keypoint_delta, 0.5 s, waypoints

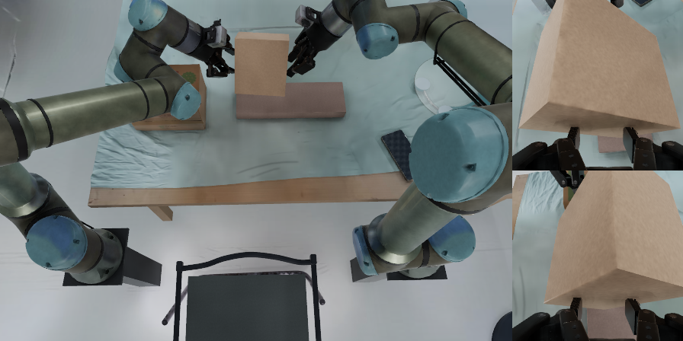R 87 774 643, -52 85 -2, 7 7 100, 50. L -75 774 657, 54 80 25, -7 34 -94, 50. Camera 993, -1 92 39, 100 1 0

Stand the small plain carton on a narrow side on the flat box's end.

R532507492499506514499492524 L535514490503499517502483520
